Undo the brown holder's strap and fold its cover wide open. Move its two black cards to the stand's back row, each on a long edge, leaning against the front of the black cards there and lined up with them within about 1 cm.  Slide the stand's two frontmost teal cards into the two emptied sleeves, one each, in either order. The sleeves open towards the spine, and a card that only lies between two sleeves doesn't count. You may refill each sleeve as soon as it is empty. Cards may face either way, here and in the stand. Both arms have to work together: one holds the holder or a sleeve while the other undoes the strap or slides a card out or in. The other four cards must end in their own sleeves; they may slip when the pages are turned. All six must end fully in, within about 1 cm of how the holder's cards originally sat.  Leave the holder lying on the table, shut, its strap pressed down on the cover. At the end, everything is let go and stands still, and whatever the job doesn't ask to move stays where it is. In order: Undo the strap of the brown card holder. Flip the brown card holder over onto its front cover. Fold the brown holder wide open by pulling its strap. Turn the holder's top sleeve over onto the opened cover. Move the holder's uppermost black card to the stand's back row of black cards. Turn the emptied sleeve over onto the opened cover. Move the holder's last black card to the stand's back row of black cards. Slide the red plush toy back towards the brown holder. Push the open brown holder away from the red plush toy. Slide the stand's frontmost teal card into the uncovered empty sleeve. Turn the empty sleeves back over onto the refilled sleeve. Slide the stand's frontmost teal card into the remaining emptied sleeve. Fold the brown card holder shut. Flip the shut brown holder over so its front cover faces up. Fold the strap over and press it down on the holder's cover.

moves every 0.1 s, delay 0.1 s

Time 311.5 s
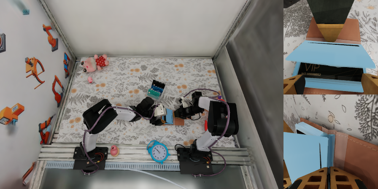C561 R547737336429570498570571501000 L532733333582557503505498400065

hold
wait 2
R504496500500500500514 L502499501500502499500
R508492500500500500510 L504499501500503500500
R521486499 L506499501500504500500
R533481498501501500500 L505499500500504500500
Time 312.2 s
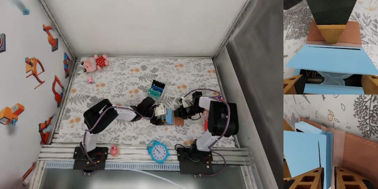C561 R549735336429570498570571499011 L534732334583555504505499400065

R538480496 L502501498499505501500
R539483493500498498500 L506501495498505504500
R540487490499496497500 L511499494498505506500
R529494488498495497500 L509500493498504506500
R531497487497494497500 L509502492498504509500
